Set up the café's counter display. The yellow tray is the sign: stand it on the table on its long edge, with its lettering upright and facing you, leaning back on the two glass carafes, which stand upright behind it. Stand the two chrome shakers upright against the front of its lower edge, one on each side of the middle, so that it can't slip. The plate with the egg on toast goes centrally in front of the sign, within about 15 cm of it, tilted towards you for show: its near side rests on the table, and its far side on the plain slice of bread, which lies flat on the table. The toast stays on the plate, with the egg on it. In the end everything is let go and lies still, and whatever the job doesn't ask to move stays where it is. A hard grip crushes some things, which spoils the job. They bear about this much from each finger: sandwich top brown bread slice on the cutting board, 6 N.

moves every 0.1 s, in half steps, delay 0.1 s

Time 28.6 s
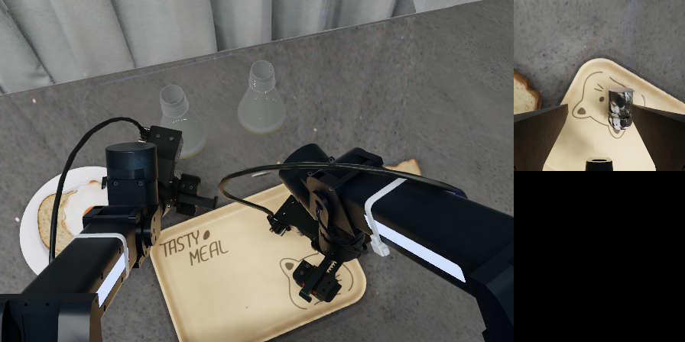C566 R528694302511599492438501421067 L465702342515579560403500525036

L499510502
L499504502
hold
hold
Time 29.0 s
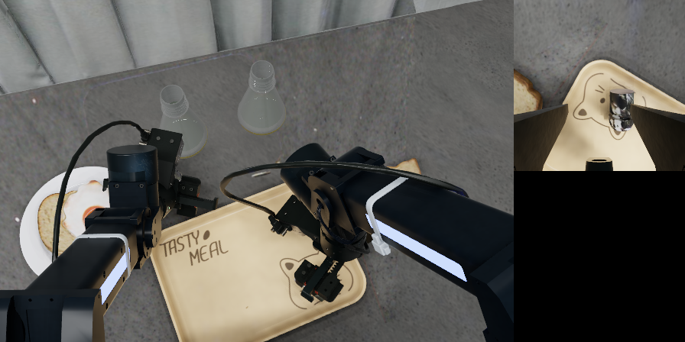C566 R528694302512599492439501421067 L465704342515579560403500525036

hold
hold
hold
hold
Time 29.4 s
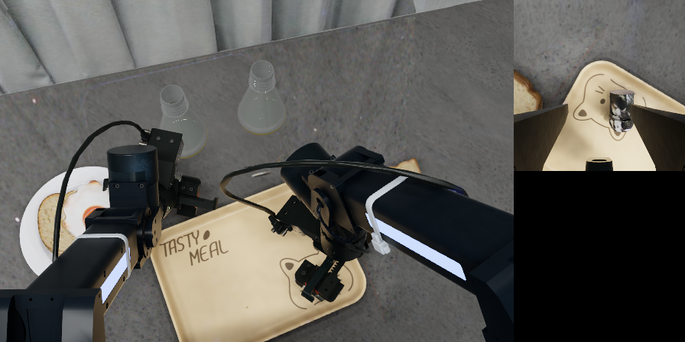C566 R528694302512599491439500421067 L464704342515579560403500524036

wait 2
R490504499496500494500 L500500500500500500521
R480508496491500489500 L500500500500500500521
R476510490490502486500 L500500500500500500518
R479510489489502484500 L501502498
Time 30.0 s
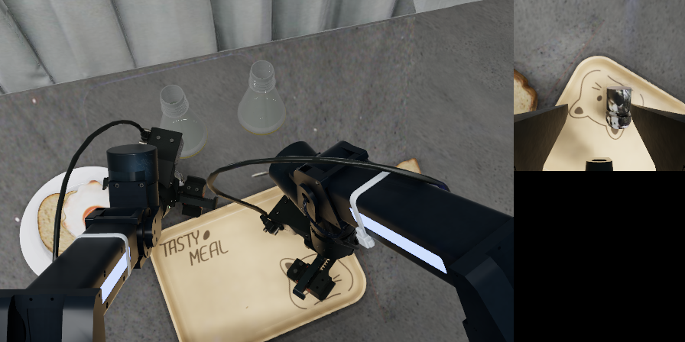C566 R525695302516598487439499421067 L464704343515578561403500525055

R482510492489502484500 L492480491
R482510490489502484500 L484458484
R486512491489500482500 L467426468496490494500
R488512492489500482500 L456406456496482488500
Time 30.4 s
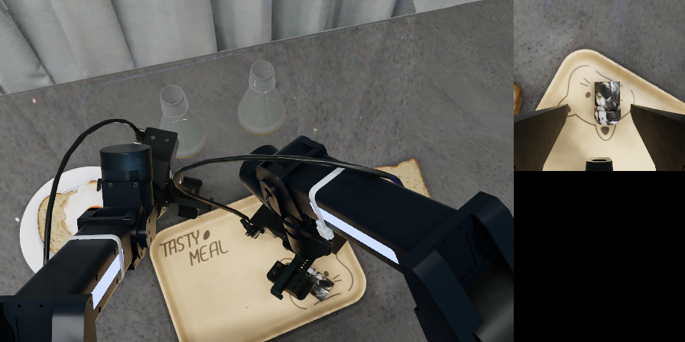C566 R520697301523595480439499421067 L462699340514579560403500524055

R494528492494500487495 L444414433489460477500
R496538492498502493495 L438430416484444467500
R499546497501502496493 L443450420481434462500
R497546501503500499495 L448458430481430462500
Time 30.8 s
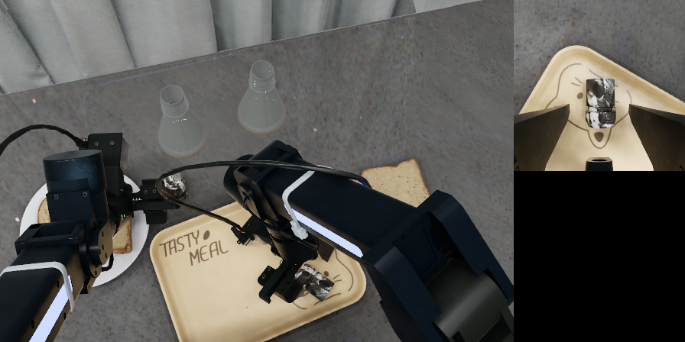C566 R519703300529593476438499421062 L452684328511581558401514498055

R501530503501500498460 L468474456482428465488
R502514501501500498460 L482488473481426468489
R503502499501500498460 L491500484481428468484
R502500501503500499465 L492500485480428470490
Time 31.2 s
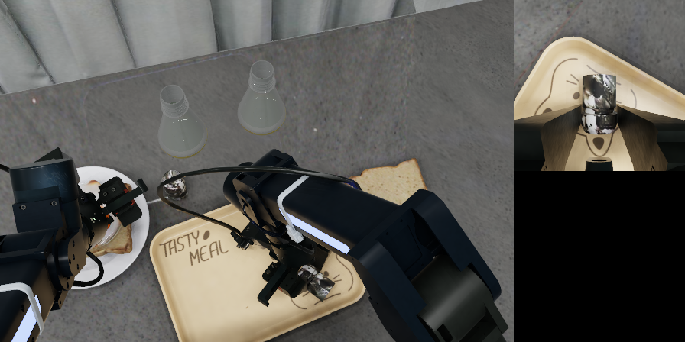C566 R518707300529593476438499421036 L446679321504585553416532455043

R502500501501500498465 L492502487485440476489
R502500501503500499465 L494506485485452480494
R502484501 L497504491491472490500
R502466501 L496502492495486496500
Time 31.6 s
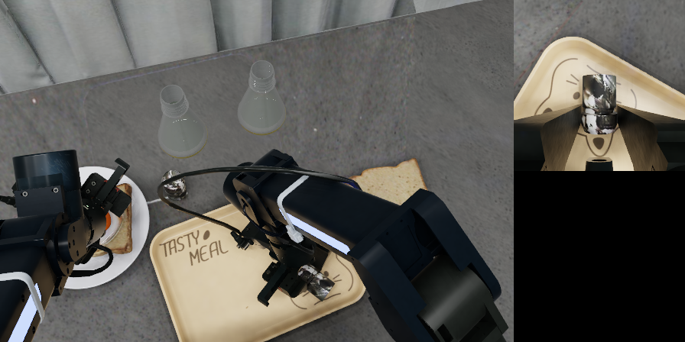C566 R519707300529593477438500421036 L446679319501589546443538428030

R503456499 L497502495497494501500
R503456497 L499502496
R503474497 L497502495
R503486499 L499502496
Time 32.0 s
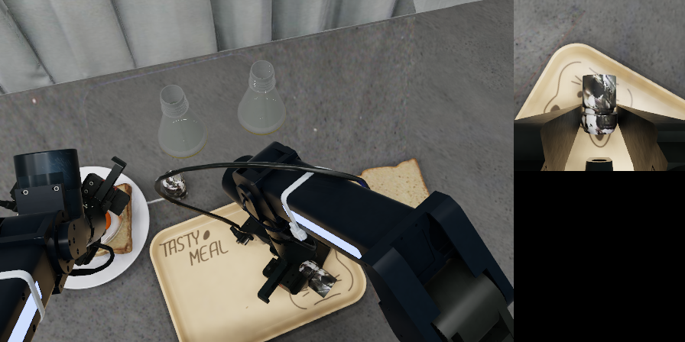C566 R518701300529593477438500421036 L446679319500589546444538426030

R503492499
R501492498
R501492498
R500494500
